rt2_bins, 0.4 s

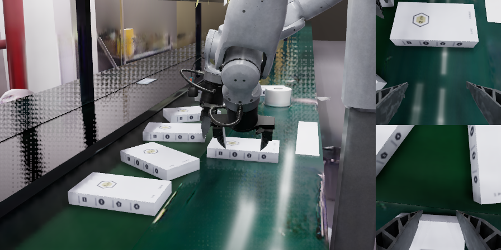R 413 13 50, 18 2 -98, 9 -100 0, 45. L 283 178 68, 5 -49 -87, -100 -9 -1, 83. Camera 154 1113 397, 26 -92 -28, -96 -27 0

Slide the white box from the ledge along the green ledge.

0 127 119 141 129 119 129 109 130 119 127 128 128 127 0
